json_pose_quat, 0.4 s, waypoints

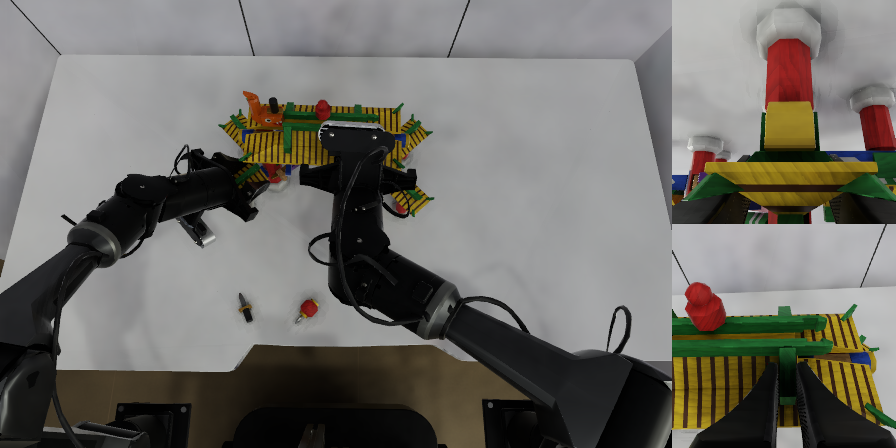R 396 -30 216, 86 -4 -52, -5 -100 0, 10. L 410 140 77, 49 -52 -70, 73 68 0, 44. Camera 121 4 750, 29 0 -96, 0 -100 0
{"right": {"position": [0.396, -0.030, 0.216], "rotation": [0.012, 0.870, -0.023, 0.492], "gripper": 0.010}, "left": {"position": [0.410, 0.140, 0.077], "rotation": [0.355, 0.369, 0.845, -0.154], "gripper": 0.044}}

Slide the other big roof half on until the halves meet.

{"right": {"position": [0.404, -0.030, 0.215], "rotation": [0.011, 0.872, -0.020, 0.489], "gripper": 0.000}, "left": {"rotation": [0.356, 0.370, 0.844, -0.154], "gripper": 0.000}}
